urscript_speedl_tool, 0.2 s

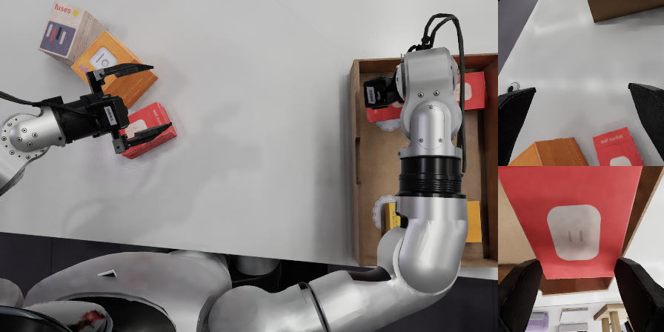R 164 631 145, 22 97 12, -7 -11 99, 53. L -209 581 139, 76 54 37, 18 37 -91, 77. Camera 740, -13 99 7, 99 13 0

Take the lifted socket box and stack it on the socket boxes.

speedl(in_tool([0.190, 0.188, -0.068, -1.00, 0.13, 0.14]), a=5) # right
rq_move(125) # right
speedl(in_tool([0.098, -0.036, 0.122, 0.02, -0.19, 0.72]), a=5) # left
rq_move(1) # left
